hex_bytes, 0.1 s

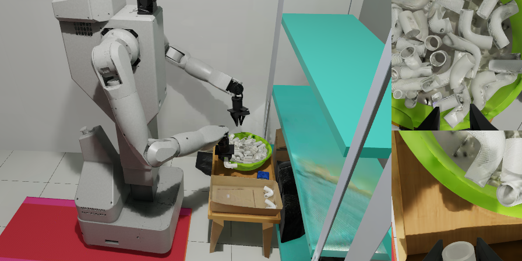R 168 1219 1499, 17 96 21, 98 -14 -13, 26. L 248 1110 1690, 11 96 -25, -93 1 -37, 24. Base. Camera 1350, 0 56 83, 100 0 0

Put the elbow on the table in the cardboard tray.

77C8097C87E48007E4FFF7CF84883C7B67C0893BCF800800800
